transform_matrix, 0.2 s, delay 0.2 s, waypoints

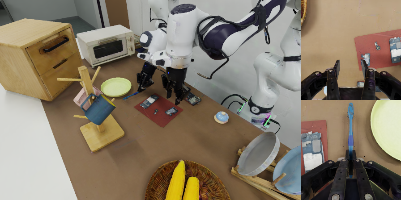R 492 -79 33, 54 4 -84, 7 -100 0, 9. L 512 210 177, 0 1 -100, -1 -100 -1, 50. Camera 898 574 638, -44 -60 -67, -80 59 0
right matrix: 0.840 0.073 0.537 0.492 0.062 -0.997 0.039 -0.079 0.539 0.001 -0.842 0.033; gripper: 0.009
left matrix: 1.000 -0.012 -0.002 0.512 -0.012 -1.000 0.007 0.210 -0.002 -0.007 -1.000 0.177; gripper: 0.050

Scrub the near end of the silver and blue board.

right matrix: 0.884 0.086 0.459 0.456 0.082 -0.996 0.029 -0.041 0.460 0.012 -0.888 0.079; gripper: 0.000
left matrix: 1.000 -0.008 0.001 0.512 -0.008 -1.000 0.003 0.210 0.001 -0.003 -1.000 0.177
